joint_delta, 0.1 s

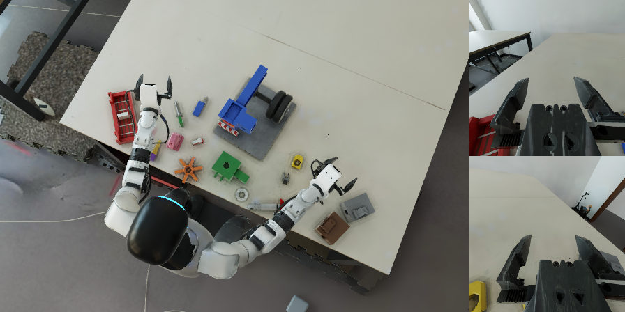R joints -32 -26 -18 39 9 10 -6, 414 -377 79, 85 -47 -23, -45 -88 15, 84. L joints -33 17 16 32 -8 7 6, 443 300 94, 93 35 -13, 35 -94 -1, 84. Camera 27 -169 1398, 21 9 -97, 41 -91 0

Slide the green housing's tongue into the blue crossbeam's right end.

R572423460295584648623500 L577572524297418628373500
